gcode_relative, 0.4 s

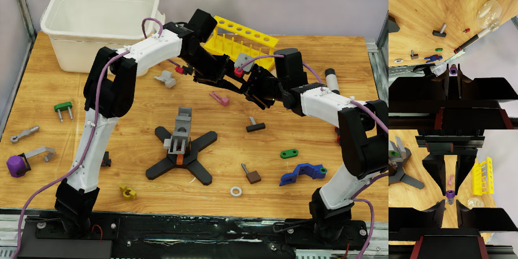R 348 -126 155, 60 62 -50, 80 -43 43, 27. L 363 -90 164, 5 -65 -76, 80 -43 42, 21. Camera -668 0 1199, 64 2 -77, 3 -100 0

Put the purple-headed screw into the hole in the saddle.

T1 G91 G1 X-11.1 Y-8.5 Z11.5 A-0.1 B0.1 C0.0 S27.4
T2 G91 G1 X-1.4 Y0.5 Z3.0 A0.5 B-0.4 C-0.4 S0.0
